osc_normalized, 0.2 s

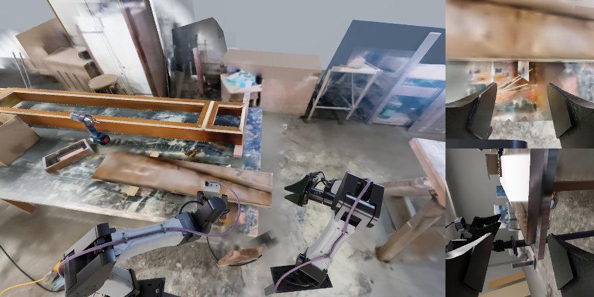R 315 -347 83, 59 78 -20, -6 -21 -98, 75. L 274 -7 114, 82 -24 -53, -26 -96 4, 70. Camera -70 -33 852, 67 -3 -74, -8 -100 -3

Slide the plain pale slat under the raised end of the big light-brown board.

[0.001, 0.001, 0.009, -0.001, -0.009, 0.003, -0.73, 0.000, 0.000, 0.000, 0.000, 0.000, 0.000, -0.59]
